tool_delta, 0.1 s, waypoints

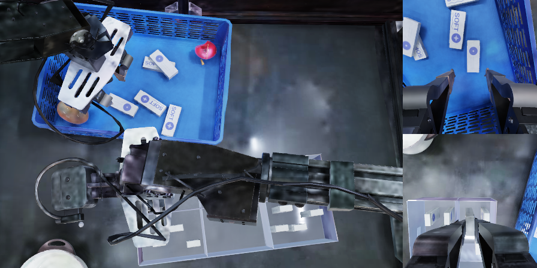R -64 598 56, -20 98 -3, -12 0 99, 7. L -125 649 244, 4 100 1, -44 2 -90, 39. Camera 729, 4 97 24, 100 -4 0

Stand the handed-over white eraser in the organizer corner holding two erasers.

R497501501499501500493 L496504512498497499501
